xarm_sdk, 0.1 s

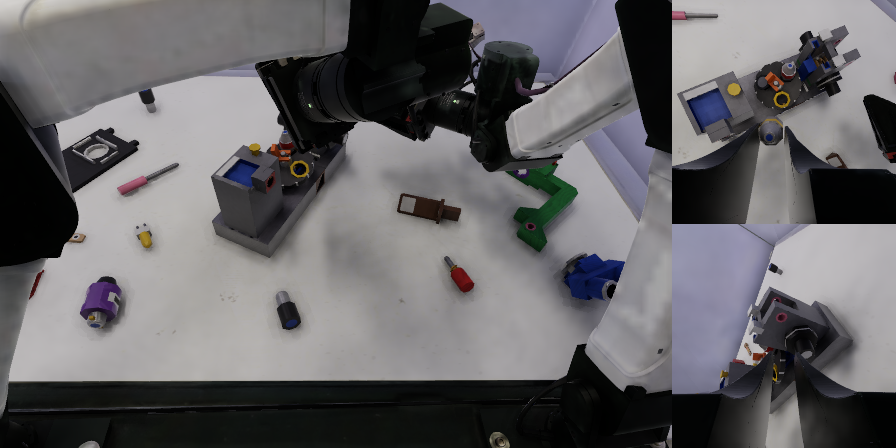R 452 -113 130, 63 77 -11, 35 -41 -84, 21. L 319 -1 194, 74 42 -53, 57 -81 15, 24. Camera -85 -25 483, 64 -4 -76, -3 -100 3
right.set_servo_cartesian([452.5, -113.3, 130.1, -97.3, -31.9, -35.7])
right.set_gripper_position(195)
left.set_servo_cartesian([319.4, -1.3, 193.8, 163.8, -56.8, 48.9])
left.set_gripper_position(222)

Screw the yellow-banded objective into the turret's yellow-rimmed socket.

right.set_gripper_position(189)
left.set_servo_cartesian([345.5, 5.7, 187.2, 156.2, -62.0, 59.3])
left.set_gripper_position(0)
